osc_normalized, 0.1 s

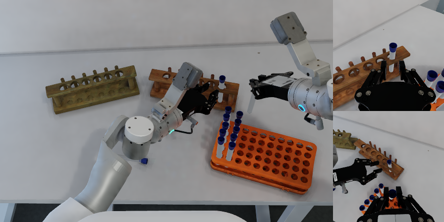R 527 -162 242, 68 34 -64, 45 -89 0, 14. L 600 -75 114, 70 -65 -29, -68 -73 0, 23. Camera 24 7 878, 56 3 -83, 1 -100 -3

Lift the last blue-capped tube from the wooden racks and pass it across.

[0.000, -0.002, 0.001, 0.000, 0.000, 0.000, 1.00, 0.000, 0.000, 0.000, 0.000, 0.000, 0.000, 0.35]
